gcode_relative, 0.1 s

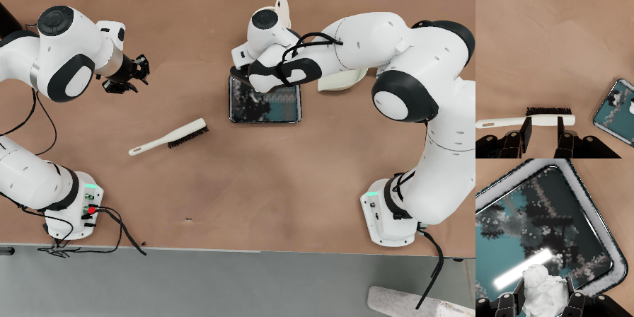R 410 -83 50, 0 0 -100, 47 88 0, 50. L 272 269 280, 13 -19 -97, 55 -81 23, 34. Camera -190 -8 1175, 27 -1 -96, 2 -100 1

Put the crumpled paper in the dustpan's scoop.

T1 G91 G1 X2.9 Y-12.6 Z3.6 A0.1 B-0.1 C-1.7 S9.4
T2 G91 G1 X0.5 Y-1.4 Z-1.5 A-0.2 B0.1 C-0.2 S34.3
